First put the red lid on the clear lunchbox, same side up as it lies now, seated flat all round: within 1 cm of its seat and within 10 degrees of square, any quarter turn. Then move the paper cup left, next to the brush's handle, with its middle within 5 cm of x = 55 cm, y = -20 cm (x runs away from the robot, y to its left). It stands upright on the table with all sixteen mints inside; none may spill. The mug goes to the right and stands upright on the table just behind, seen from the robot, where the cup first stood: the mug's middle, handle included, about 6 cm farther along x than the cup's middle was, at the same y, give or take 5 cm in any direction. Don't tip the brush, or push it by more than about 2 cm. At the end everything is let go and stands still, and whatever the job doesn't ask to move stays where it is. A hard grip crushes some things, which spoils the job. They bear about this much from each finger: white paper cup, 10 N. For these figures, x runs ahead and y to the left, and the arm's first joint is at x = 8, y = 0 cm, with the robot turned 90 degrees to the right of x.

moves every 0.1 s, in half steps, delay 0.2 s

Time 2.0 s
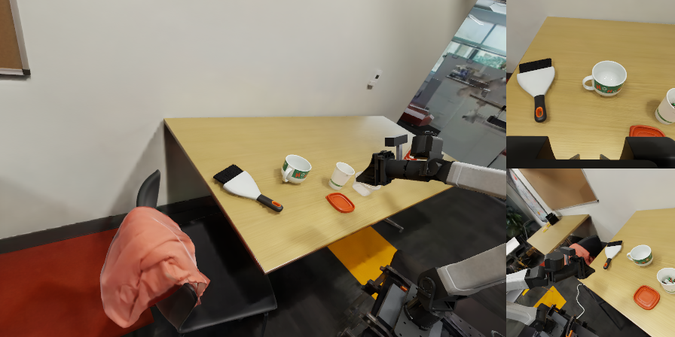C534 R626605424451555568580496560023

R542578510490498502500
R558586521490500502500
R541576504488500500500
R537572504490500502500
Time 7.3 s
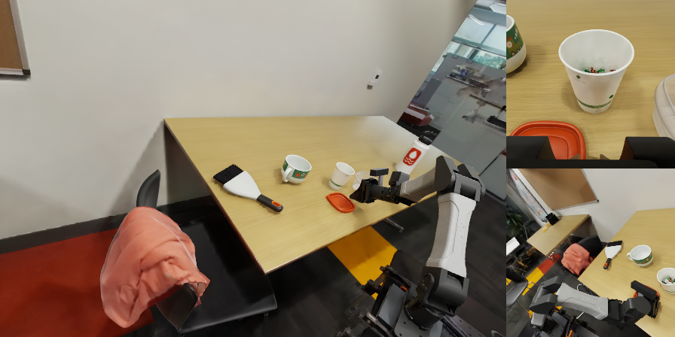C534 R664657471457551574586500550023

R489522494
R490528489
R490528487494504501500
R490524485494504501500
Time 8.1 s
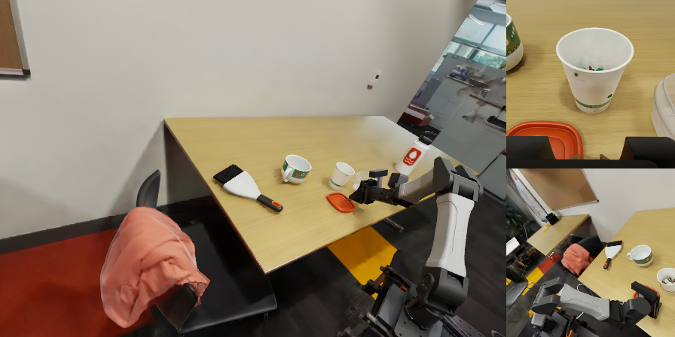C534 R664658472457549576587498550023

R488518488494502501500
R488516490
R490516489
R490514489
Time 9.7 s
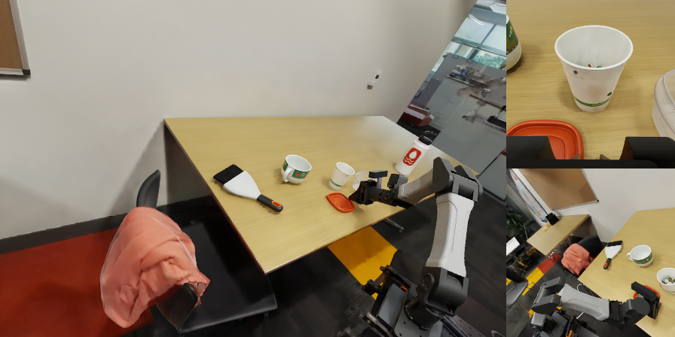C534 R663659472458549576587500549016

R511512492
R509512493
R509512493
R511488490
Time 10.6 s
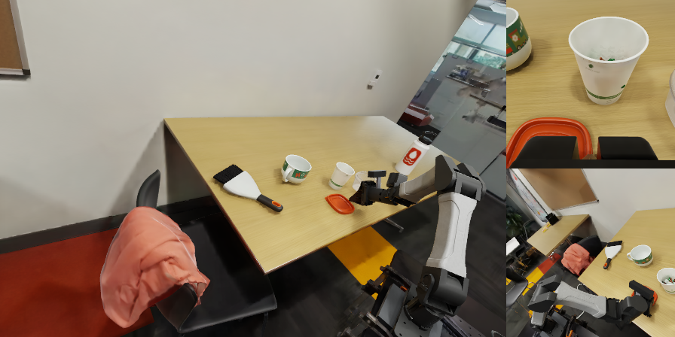C534 R661659465457556571587505548000

R524364537530504497500
R526352524528506498500
R528350508522518499500
R529358516524518498500
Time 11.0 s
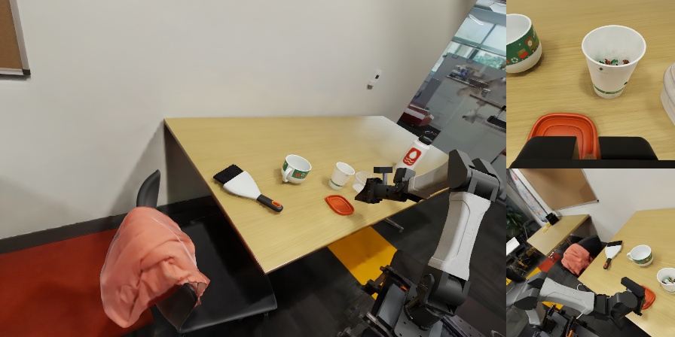C534 R660650460460559570589505546000

R535348527528528498500
R535372527522536499500
R536388527518546499500
R538400535520550499500
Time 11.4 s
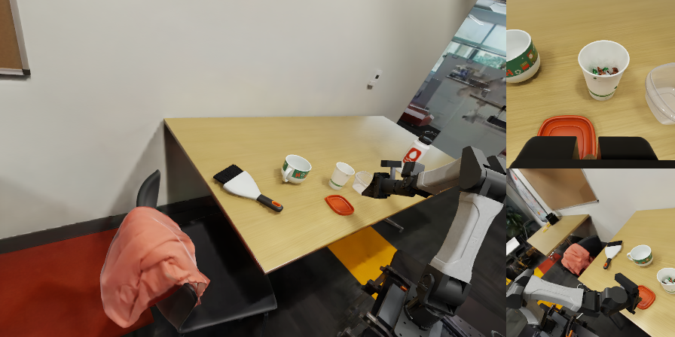C534 R663640457468559574593504537000

R534406539520552499500
R531412542520552499500
R531412546522552499500
R534410549524554498500
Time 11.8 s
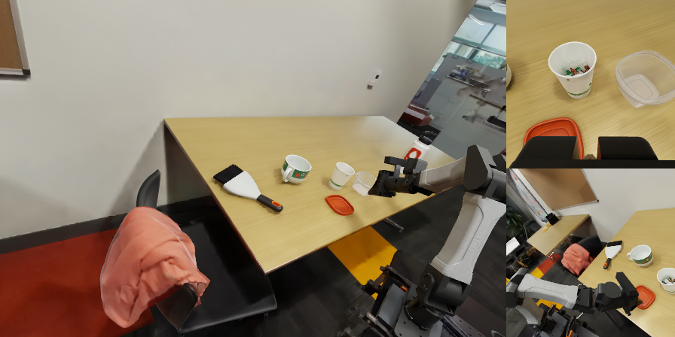C534 R667637457488562578599502513000

R534412551526554498500
R535414557526554498500
R536416561528554500500
R537420567528554500500
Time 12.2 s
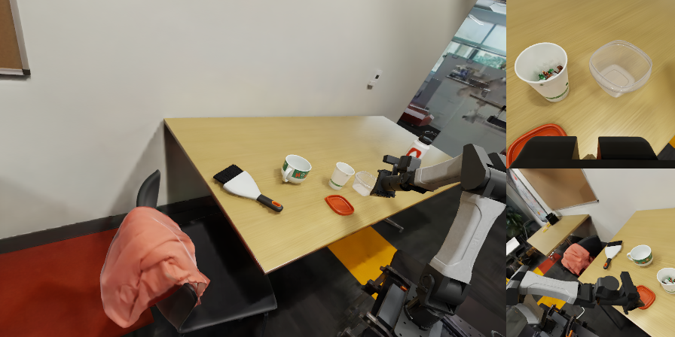C534 R670638457510564576599499488000

R534432566524554500500
R532444562522554501500
R532446564525554502500
R530444566527554502500
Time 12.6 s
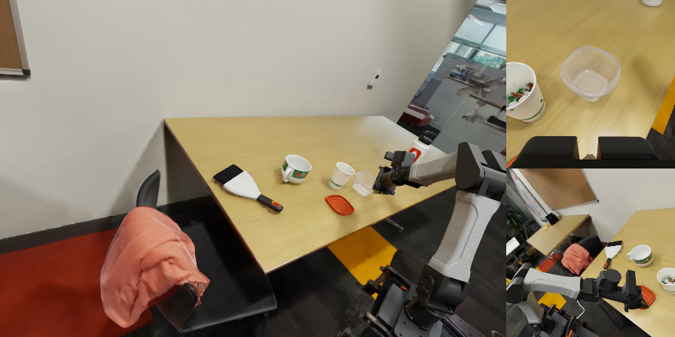C534 R674637460532563571593495462000

R530440564529552502500
R522436561531540501500
R517434560531534501500
R515438560529530502500
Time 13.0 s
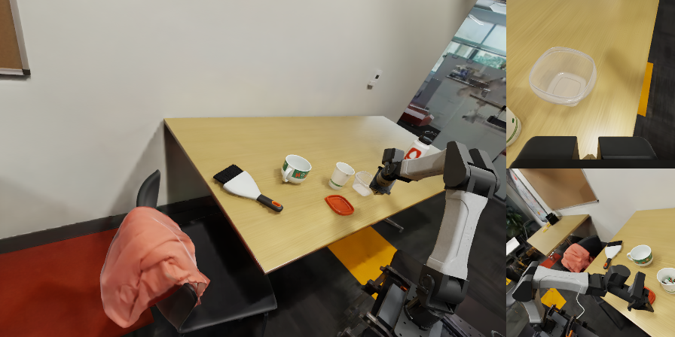C534 R678639462551563559580492440000

R514440563529530504500
R509442559529524504500
R509442559529522504500
R509442559527524504500
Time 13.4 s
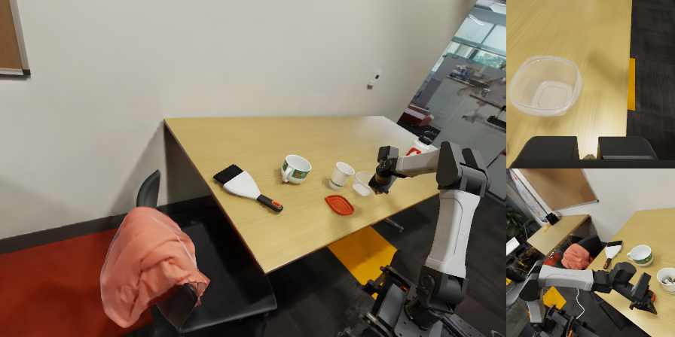C534 R681640464561561550569491428000

R505442560529518504500
R501440559531510503500
R496440553529504504500
R496440553527500504500
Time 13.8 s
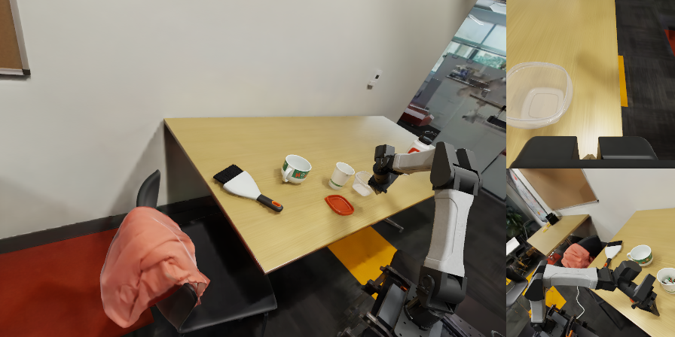C534 R682640465567561543560491421000

R494440554525500504500
R494442554525498504500
R495448547523498505500
R494468529515498504500
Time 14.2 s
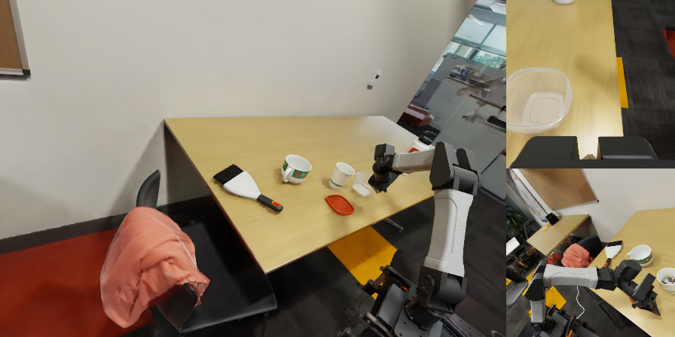C534 R683638466568559544559493419000

R494480515507496505500
R496484511505498503500
R497486507
R501488504
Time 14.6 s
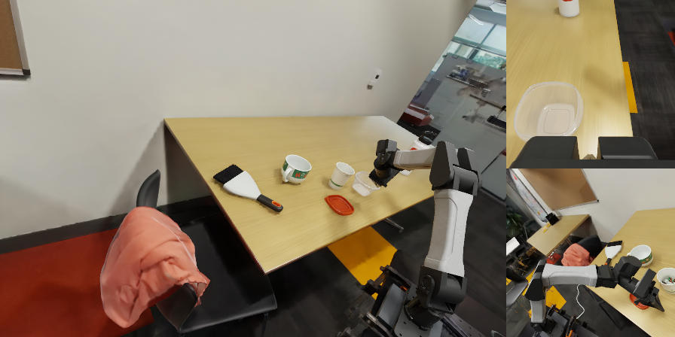C534 R682635470567557548559499419000

R500492500
R502492498
R502494498
R502494498
R502494498
R502494500
R502494500
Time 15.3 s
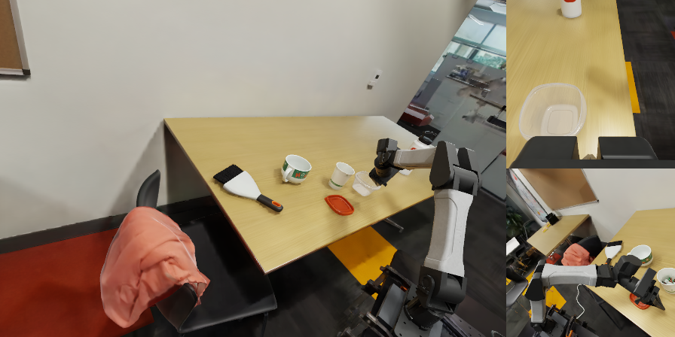C534 R682634471566557549559501420000

R500494500
R502492500
R502494500
R501498494502492500524
R500502490502482498524
R494512477500468498520
R488532461491458495500
R487550453485450496500
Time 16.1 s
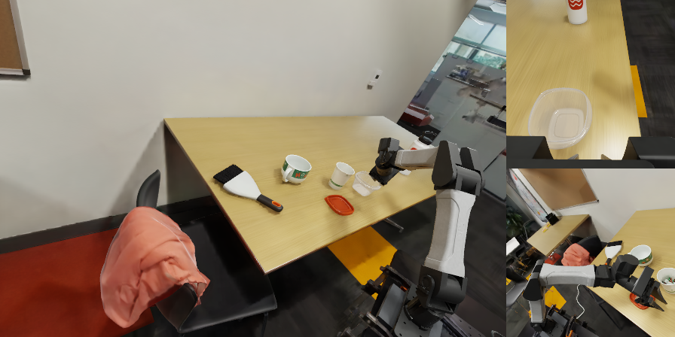C534 R681631473564553556563506422025

R490556451483448495500
R490554451483446495500
R489550453487444494500
R485544456489442494500
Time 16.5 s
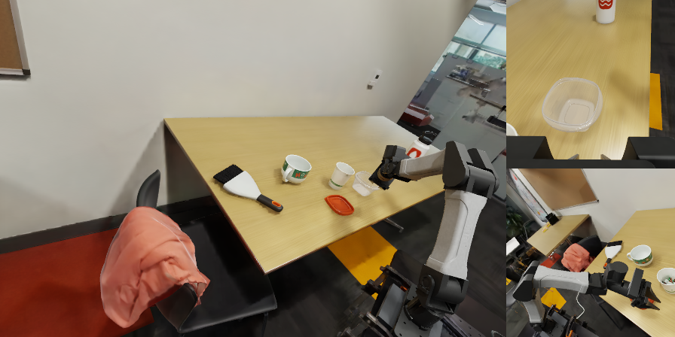C534 R678634469550552569579505439025

R483544456489442496500
R481546454489442496500
R479546455493442495500
R479544455493440495500
